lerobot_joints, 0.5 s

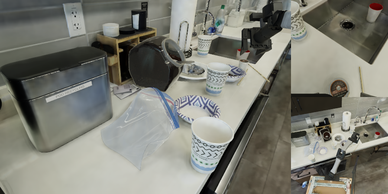R joints -28 136 132 -34 0 0, 547 -295 91, 69 -37 -62, -48 -88 0, 74. Camera 1 567 384, 75 -39 -53, -46 -89 1
{"j1.pos": -28.4, "j2.pos": 135.9, "j3.pos": 131.5, "j4.pos": -34.1, "j5.pos": 0.0, "j6.pos": 0.0, "grip.pos": 100}

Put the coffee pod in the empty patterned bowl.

{"j1.pos": -28.3, "j2.pos": 143.2, "j3.pos": 135.9, "j4.pos": -33.2, "j5.pos": -0.2, "j6.pos": 0.4, "grip.pos": 100}
